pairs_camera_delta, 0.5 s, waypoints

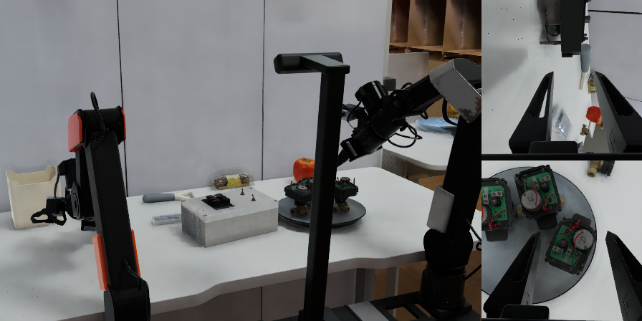R 253 2 1467, -43 51 75, 75 -26 61, 57. L -321 113 1401, 3 12 99, 4 -99 12, 36. Camera 528, 0 -96 -26

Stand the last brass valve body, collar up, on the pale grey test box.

R: position x=-32 y=-6 z=+77 rotation rx=-3.7 ry=+7.8 rz=+0.0 grip=-1 | L: position x=+0 y=+0 z=+0 rotation rx=-0.1 ry=+0.3 rz=+0.1 grip=+1
